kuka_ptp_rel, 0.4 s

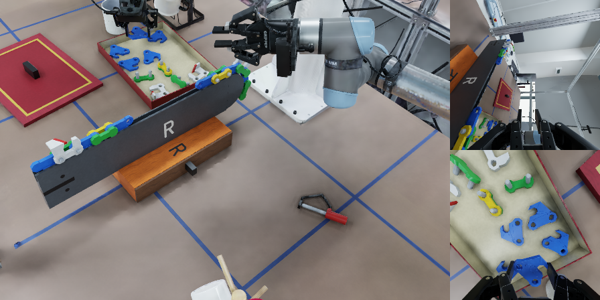R joints 33 -100 118 -79 114 10, 293 -466 60, -11 -13 -98, 78 -63 0, 68. L joints -13 -112 -111 -166 -61 -102, 378 20 350, 62 -76 -18, 8 -17 98, 30. Camera 936 621 904, -47 -46 -75, -75 66 7

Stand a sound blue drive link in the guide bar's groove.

R: PTP_REL {A1 0.16, A2 0.00, A3 0.55, A4 -0.62, A5 0.08, A6 -0.16}
R: GRIP(27.9)
